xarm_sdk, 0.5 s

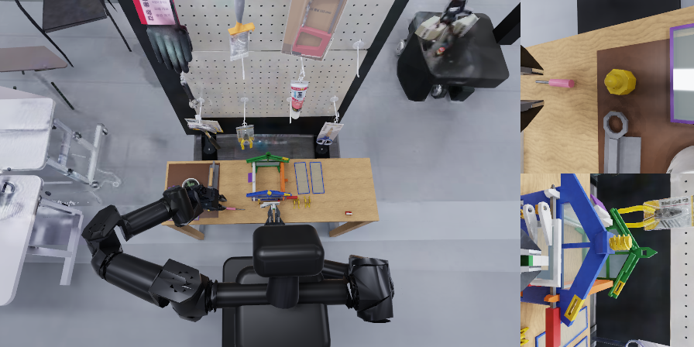R 299 -15 145, 95 0 -31, 0 -100 -1, 10. L 330 207 151, -2 -42 -91, 100 -2 -1, 25. Camera 63 48 1354, 32 -1 -95, -3 -100 0
right.set_servo_cartesian([299.2, -15.0, 145.3, -178.2, -71.9, -2.0])
right.set_gripper_position(79)
left.set_servo_cartesian([330.1, 206.9, 151.3, -179.5, 24.8, 88.8])
left.set_gripper_position(202)

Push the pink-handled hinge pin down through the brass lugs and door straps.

right.set_servo_cartesian([300.4, -5.6, 113.0, -179.9, -74.7, -0.6])
right.set_gripper_position(0)
left.set_servo_cartesian([326.1, 208.9, 133.2, -179.9, 25.6, 85.0])
left.set_gripper_position(199)
